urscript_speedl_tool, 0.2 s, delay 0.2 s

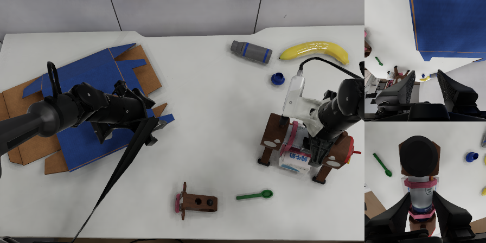R 239 735 271, -11 99 5, 34 -1 94, 49. L -103 731 334, 51 82 27, -48 1 88, 53. Camera 851, -5 92 40, 100 5 0

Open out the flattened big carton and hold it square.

speedl(in_tool([0.000, 0.000, 0.002, 0.00, 0.00, 0.00]), a=5) # right
rq_move(243) # right
speedl(in_tool([0.009, 0.016, 0.025, 0.02, 0.10, 0.05]), a=5) # left
rq_move(118) # left
